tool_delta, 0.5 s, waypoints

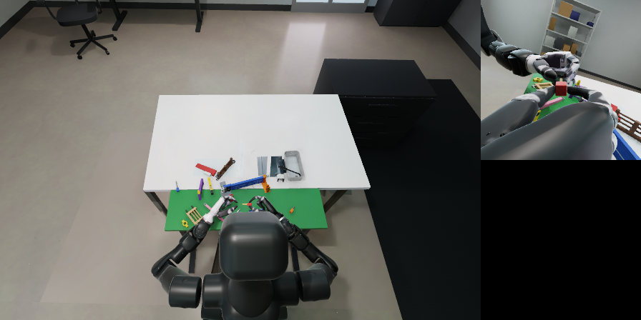R 52 1092 472, -100 1 3, 3 -32 95, 13, tips 3 95 165, 2 129 184, -10 96 122, -27 101 119, -48 106 117. L -9 1096 475, 100 0 2, -2 -46 89, 13, tips -4 106 162, -3 142 170, 7 110 114, 24 113 115, 42 111 114. Camera 1249, 1 83 56, 100 -1 0

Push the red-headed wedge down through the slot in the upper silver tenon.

R462586459524437502487t500500500 L485488337440517503507t500500500i500500500
